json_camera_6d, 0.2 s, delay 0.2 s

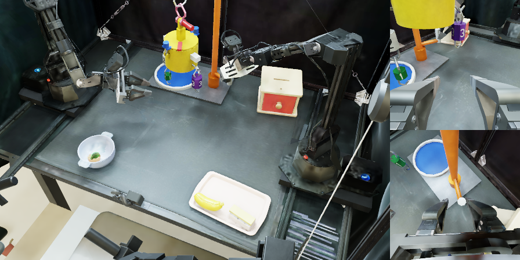R 122 -198 1332, -35 13 93, 86 -35 38, 42. L -162 -144 1215, 95 4 30, 18 71 -68, 43. Camera 948, 0 -68 -74
{"right": {"position": [0.122, -0.198, 1.332], "rotation": [-0.371, -0.928, -0.011, 0.859, -0.348, 0.376], "gripper": 0.042}, "left": {"position": [-0.162, -0.144, 1.215], "rotation": [0.243, -0.703, -0.668, 0.181, 0.709, -0.681], "gripper": 0.043}}

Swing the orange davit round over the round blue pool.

{"right": {"position": [0.097, -0.190, 1.323], "rotation": [-0.208, -0.978, 0.022, 0.959, -0.200, 0.203], "gripper": 0.042}, "left": {"position": [-0.162, -0.144, 1.215], "rotation": [0.242, -0.703, -0.668, 0.180, 0.709, -0.681], "gripper": 0.044}}
